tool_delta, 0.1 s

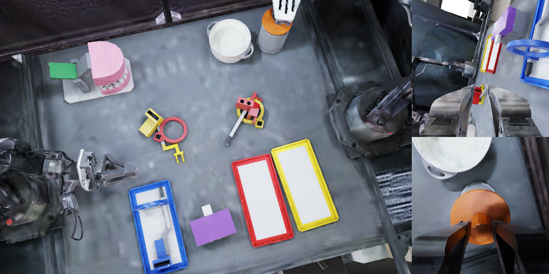R 187 764 518, -4 100 2, 15 -2 99, 22. L -176 770 107, 98 15 -10, -17 95 -28, 13. Camera 887, 0 97 24, 100 1 0

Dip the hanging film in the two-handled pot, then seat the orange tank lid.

R499500507501498500478 L500500500500500500501
